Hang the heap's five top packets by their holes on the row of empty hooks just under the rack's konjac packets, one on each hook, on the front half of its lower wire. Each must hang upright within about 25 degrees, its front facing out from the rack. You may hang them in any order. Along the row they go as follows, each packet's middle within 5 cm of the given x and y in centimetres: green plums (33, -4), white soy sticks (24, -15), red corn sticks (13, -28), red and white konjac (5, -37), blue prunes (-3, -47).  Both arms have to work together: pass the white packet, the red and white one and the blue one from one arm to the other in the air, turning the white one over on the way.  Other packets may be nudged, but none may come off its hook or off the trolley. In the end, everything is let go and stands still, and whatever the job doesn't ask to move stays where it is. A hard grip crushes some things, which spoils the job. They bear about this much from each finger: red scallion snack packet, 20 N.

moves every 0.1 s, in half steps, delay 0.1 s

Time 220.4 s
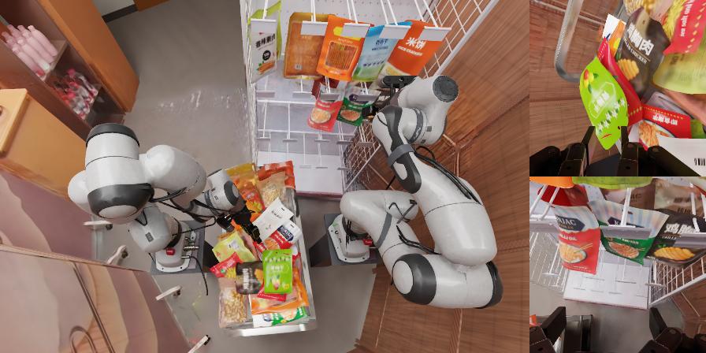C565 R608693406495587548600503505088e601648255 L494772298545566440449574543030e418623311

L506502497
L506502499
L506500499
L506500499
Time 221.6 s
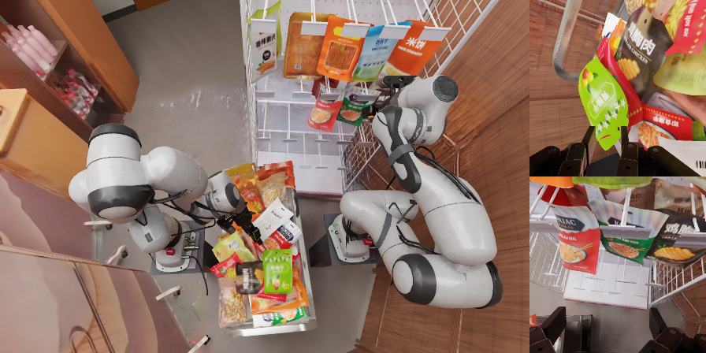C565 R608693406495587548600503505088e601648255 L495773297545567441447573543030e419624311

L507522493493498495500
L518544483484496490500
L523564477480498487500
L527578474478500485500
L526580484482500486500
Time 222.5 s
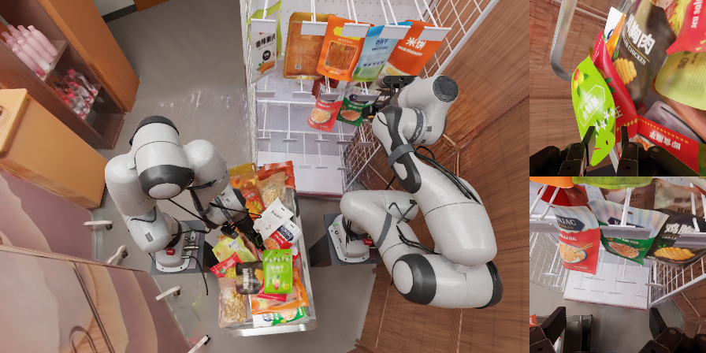C565 R608693406495587548600503505088e601648255 L498787292549559436449579534030e438634326

L525536489497500490500
L521524491497500490500
L520518487499500492500
L518514485499500492500
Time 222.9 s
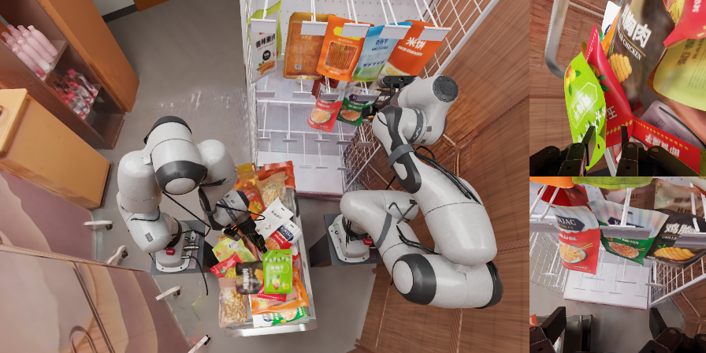C565 R608693406495587548600503505088e601648255 L501791291550558436450580533030e443638330

L518512483499502492500
L513510488499502492500
L513512488501502494500
L513512490501502494500
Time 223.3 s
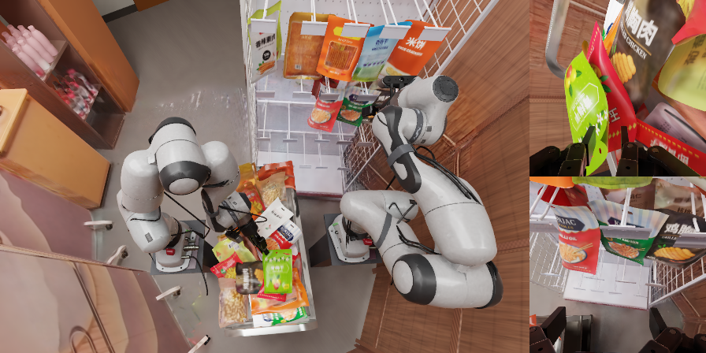C565 R608693406495587548600503505088e601648255 L503792289550557435450581532030e445640330

L513514488501502494500
L511514488501502494500
L507514493
L504512497
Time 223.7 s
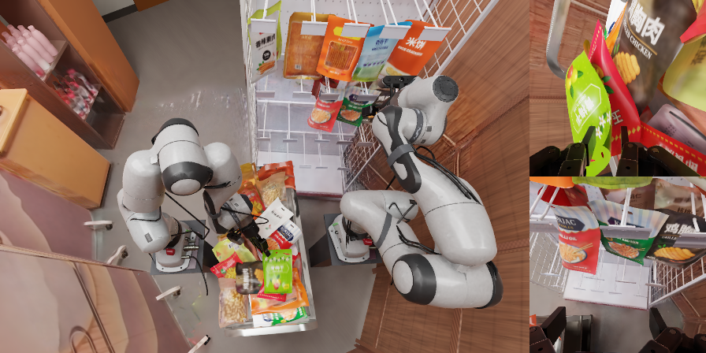C565 R608693406495587548600503505088e601648255 L504793287551556435451581531030e447641330

L502510502
L502510502
L503508504
L502508502
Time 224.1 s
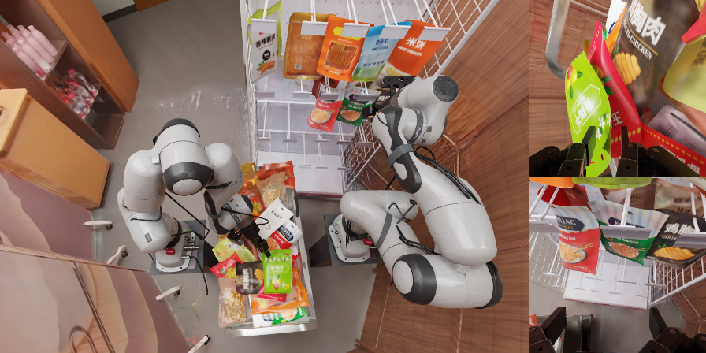C565 R608693406495587548600503505088e601648255 L505793286551556435451581532030e447642330

L500508502
L500506502
L501504504
L501500504
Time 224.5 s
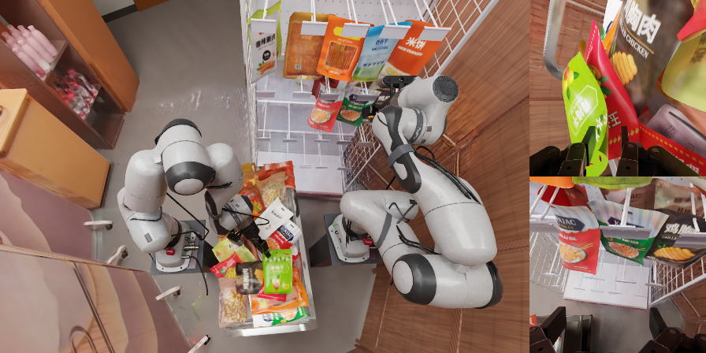C565 R608693406495587548600503505088e601648255 L504794286551556435453582533030e448642331

L501498506
L501496504
L500496502
hold
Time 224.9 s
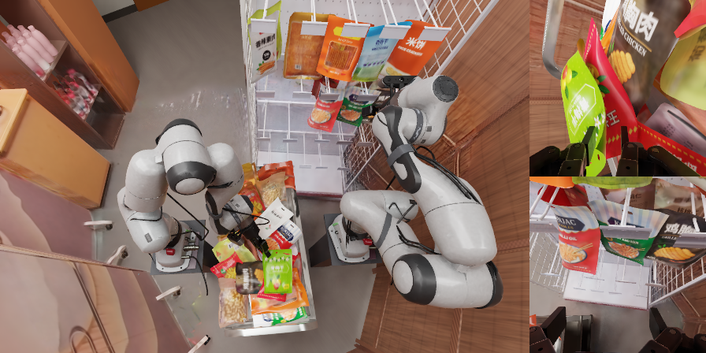C565 R608693406495587548600503505088e601648255 L505795287551556435453582533030e448643331

hold
hold
L500496498
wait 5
L498498500500500500470
L498498500500500500470
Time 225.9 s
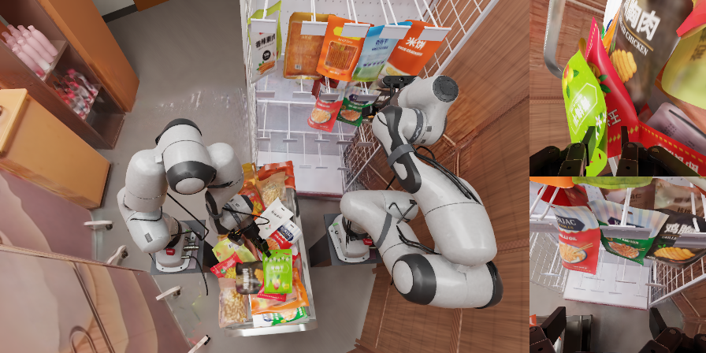C565 R608693406495587548600503505088e601648255 L505794287552556435453582532027e448643331

L498498500500500500473
L498498500500500500482
L498500500500500500490
L498500498500500500493
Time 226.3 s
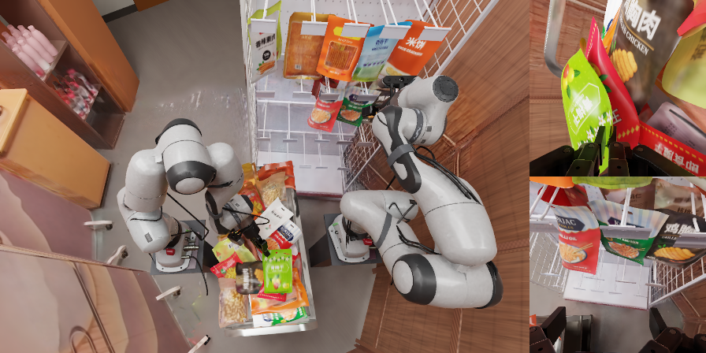C565 R608693406495587548600503505088e601648255 L505794287552555435453582532007e448643331

L498500498500500500494
L498500498500500500495
L498500498500500500495
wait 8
R472508490497492505460 L500496500
R445516479493482507460 L500494500
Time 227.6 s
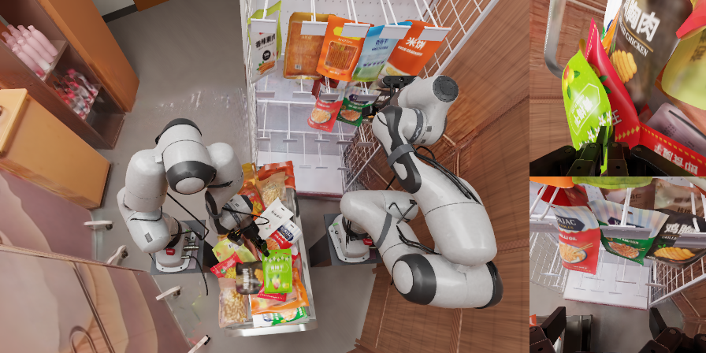C565 R608693406495587548600503505086e602648255 L505794287552555435453582532005e448643331

R419524469489474512460 L500492500
R431520471491478509464 L500492500
R429520467491476511474 L500484500502500502495
R426522464489474512484 L500478500
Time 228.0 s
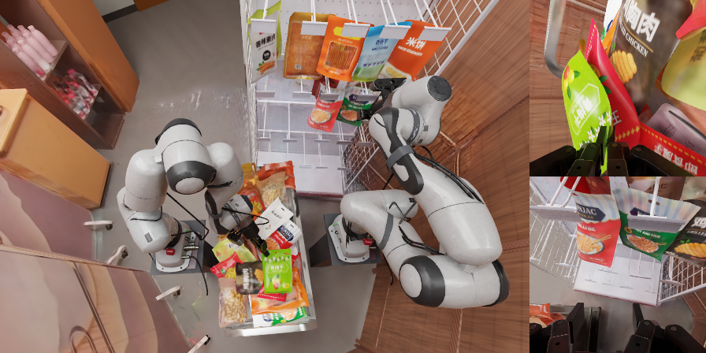C565 R598696404487589543599508514046e606649255 L504794287552555435453582532005e448642331

R415526457488470514494 L502472502
R435518467489476512500 L503476504
R433518465490476514500 L505472503
R426520464488476516500 L505468503501498506496
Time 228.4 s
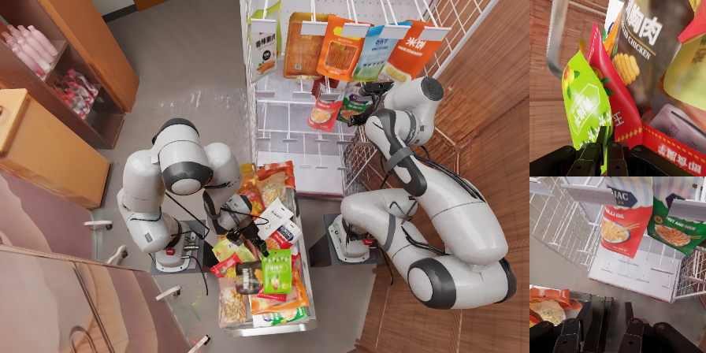C565 R588699400479590537597513523039e611649255 L504792286552555435454582533005e446641330

R416524459486472518500 L506462503501498506496
R435520467490478514500 L507468505501498506496
R433520467488476514500 L503462506501498506496
R428522463486476516500 L501458508501500508496
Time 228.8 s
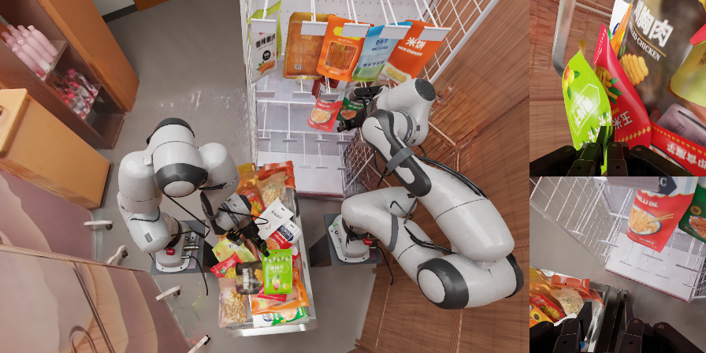C565 R578702395470591530593520532039e616649257 L505789286552555435454582533005e444638328

R418526461482472519500 L501452506503500508496
R437520470486478514500 L501460506503500508496
R435522471484478514500 L499454506503500508496
R429522467482476515500 L497450506503500508496
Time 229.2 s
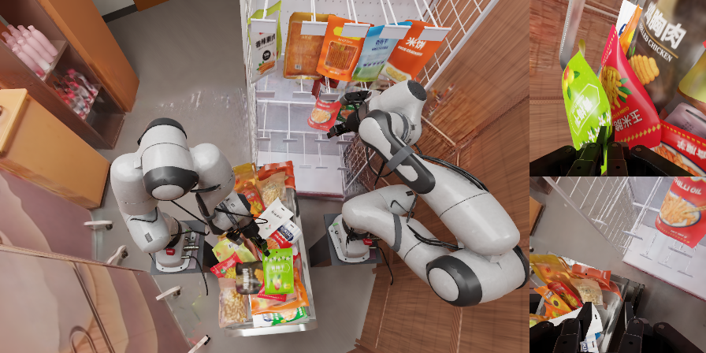C565 R567706390461590520587529540039e622648260 L505783286552556436453582533005e438633324

R418526461480474517500 L497444508503502508496
R437520470484478512500 L499454508503502508496
R435522471484480512500 L492450529504506501496
R431522469482480515500 L484446549503510495496
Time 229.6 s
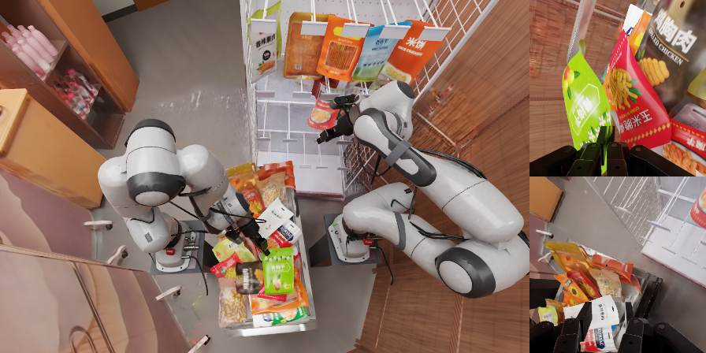C565 R558709386455589510581537545039e626645265 L505778286551556435453582534005e433630320

R418524465480476517500 L479438566503512490496
R438518474486482512500 L485446553501508492496
R436520475486482512500e500462557 L482454559503508490496
R430520477486482512500e494458561 L476460564504512487496
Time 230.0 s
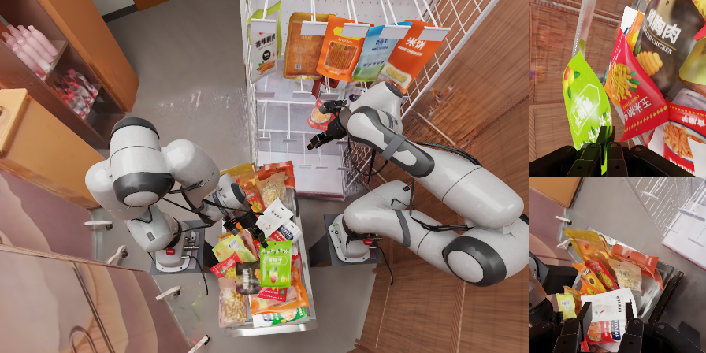C565 R548712380449586498575545549039e629641272 L502772294551555434459583538004e426627319

R418522473484482512500 L472462578506516485496
R435518485487486508500 L481470565504512487496
R431520485487486506500 L479472569506510487496
R425520484487484506500 L479474569508512485496
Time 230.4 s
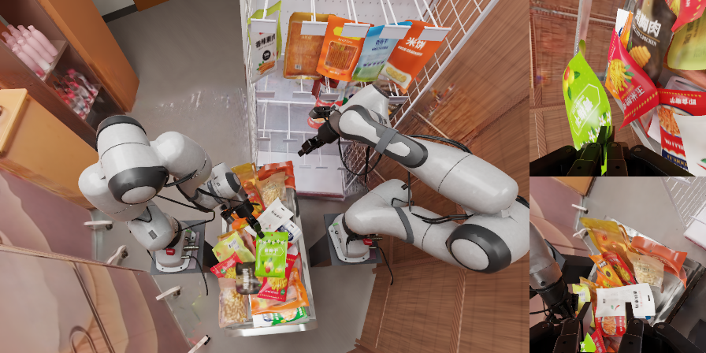C565 R538716375445583487568553550039e629636279 L498768303551554433467584542004e422626319

R414520478485484506500 L475472580510514484496
R432516487488486504500 L483476567508510487496
R430518487490488499500 L484474573511508488496
R423518486489488495500 L484472577513508488496
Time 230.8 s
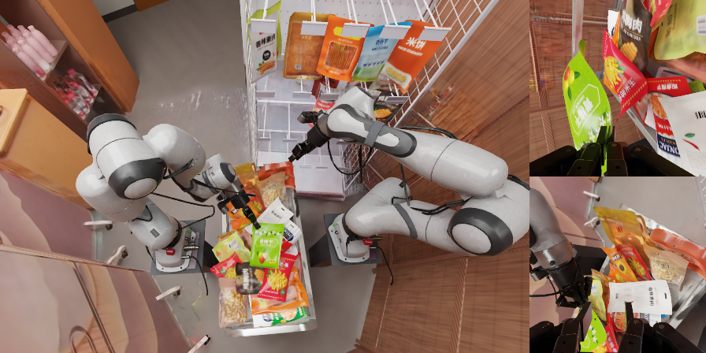C565 R529719370445580477564559550039e627631288 L494766313552553433474585547004e419625321

R412522478489486493500 L480468590516510488496
R429516485491488495500 L486472573513506490496
R425520486492490489500 L484470577513504492496
R421522485494492485500 L481470579515504492496
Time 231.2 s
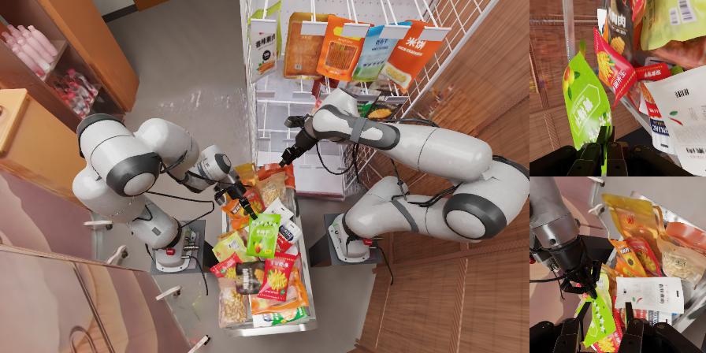C565 R519722366448580469562560551039e622627297 L491764323553554435480583552004e415624321

R408524478493492479500 L476468592519504491496
R425518484494494483500 L484472575515504494496
R447510495496498488500 L482468577517502494496
R469504508 L479466582520500495496
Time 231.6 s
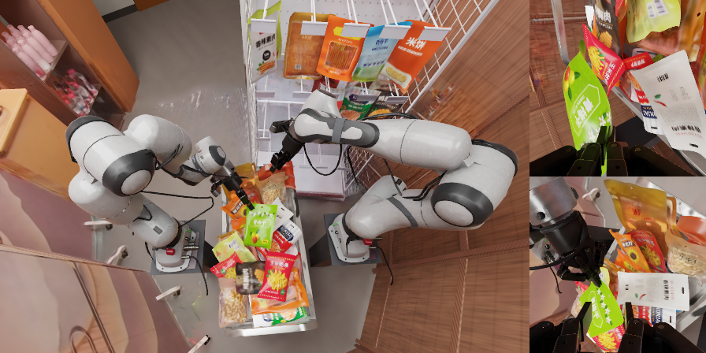C565 R510725362457583465564556553039e615624304 L487761332555557439483579558004e412623320

R482498513 L474462592522498495496
R487494510 L470456603524494497496
R489492508 L468454605526492498496
R489494506 L469456599526492500496
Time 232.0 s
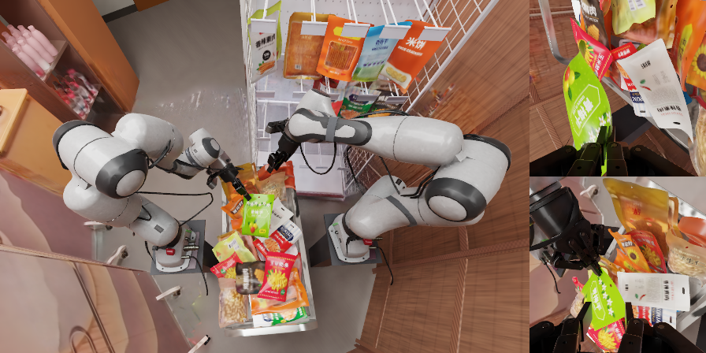C565 R508726362458584464564555553039e612623306 L484757343558560445483575564004e408622317

R492498503 L476466578522494501496
R494500501 L479470569523494503496
R496502499 L480476563521492505496
L480480559519492505496
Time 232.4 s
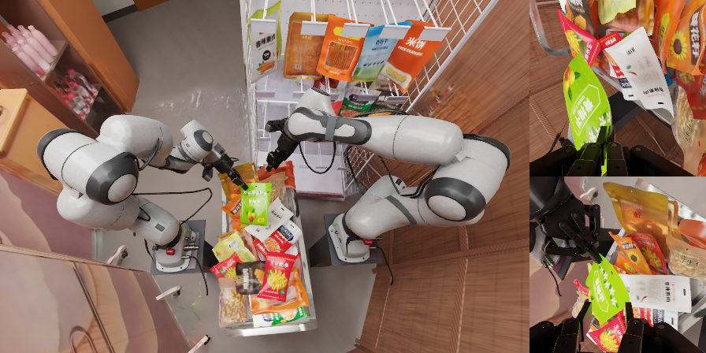C565 R507725363458583465565555552039e612623306 L481752353561564453482569570004e404621312

L479482555517492508496
L478484547515494508496
L480486543513494508496
L481486539511494507496
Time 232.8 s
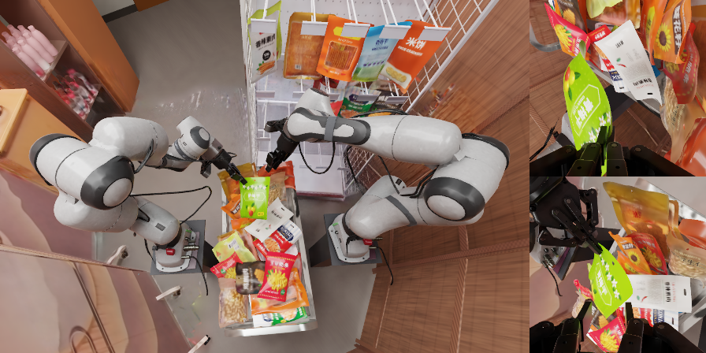C565 R507726363458584465565555552039e612623307 L479750359563566459480564574004e402621309

L481488537511492507496
L483488537511492509496
L483490537511492509496
L486490530509494509496
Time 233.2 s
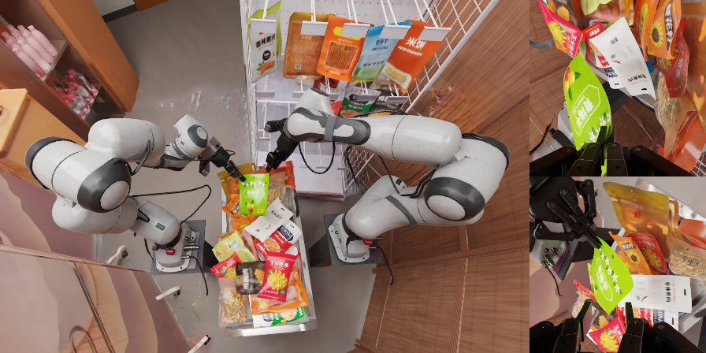C565 R507726363458584465565555552039e612623307 L478749361563568462479562576004e401621307

L487492526507496507496
L487494522505496507496
L489496522503496508496
L489498522503496508496
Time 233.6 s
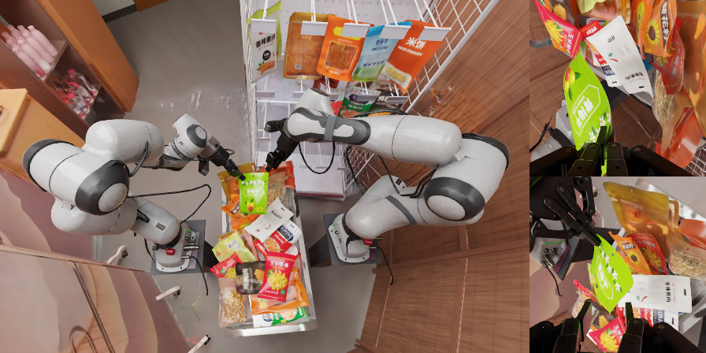C565 R507726363458584465565555552039e612623307 L478748362564568464478561576004e400621306

L489496522503496508496
L493496519503496506496
L498494514
L501496510
